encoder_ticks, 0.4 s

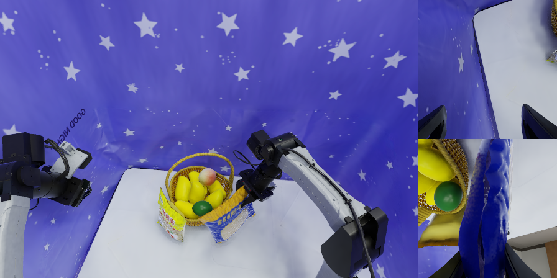R joints 22 100 100 -88 -31 80, 264 -110 222, -16 48 -86, -85 -51 -12, 30. L joints 14 76 99 -84 6 35, 272 358 320, 51 1 -86, -33 -92 -21, 68. Camera -71 3 842, 70 -3 -71, -4 -100 0
2298,3186,3189,1045,1701,2957,30,2208,2912,3178,1097,2119,2445,68

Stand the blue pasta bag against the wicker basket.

2284,3224,3191,1068,1533,2988,0,2208,2912,3178,1097,2119,2445,69
